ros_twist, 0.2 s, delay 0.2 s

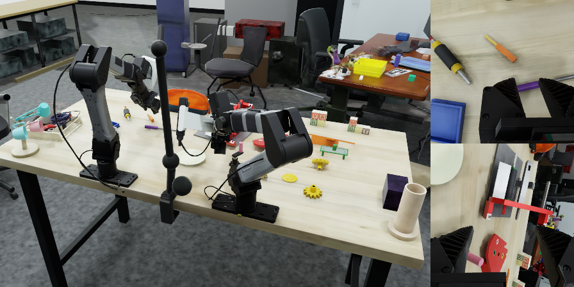R 242 -74 127, 77 36 -53, 51 14 85, 93. L 386 292 93, 61 10 -78, -8 -98 -18, 37. Camera -879 -484 740, 81 31 -49, 36 -93 0

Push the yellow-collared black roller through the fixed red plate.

right_twist: {linear: {x: 0.000, y: 0.000, z: 0.000}, angular: {x: 0.00, y: 0.00, z: 0.00}}
right_gripper: {position: 0.093}
left_twist: {linear: {x: 0.000, y: 0.134, z: -0.001}, angular: {x: -0.23, y: -0.17, z: 0.91}}
left_gripper: {position: 0.037}
